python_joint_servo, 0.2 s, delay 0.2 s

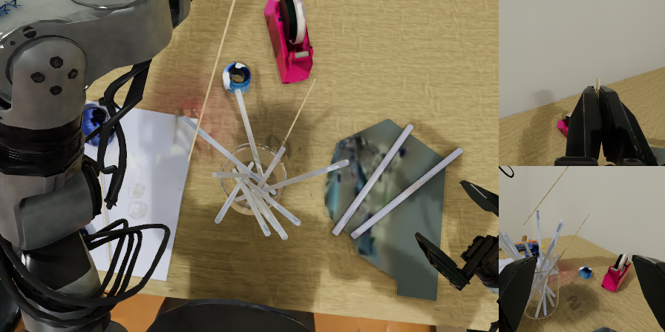R joints 36 -75 -25 -9 88 -34 68, 212 -226 270, 58 81 10, 81 -58 8, 78. L joints -132 38 -38 48 -91 65 21, 421 28 464, 86 -44 -25, -44 -90 8, 2. Camera 149 19 701, 20 -1 -98, 12 -99 4
right.servo_j([0.633, -1.315, -0.433, -0.152, 1.528, -0.594, 1.187])
right.gripper.move(0.078)
left.servo_j([-2.302, 0.669, -0.665, 0.844, -1.582, 1.138, 0.362])
left.gripper.move(0.002)

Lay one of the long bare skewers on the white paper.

right.gripper.move(0.079)
left.servo_j([-2.293, 0.734, -0.739, 0.853, -1.500, 1.196, 0.188])
left.gripper.move(0.000)
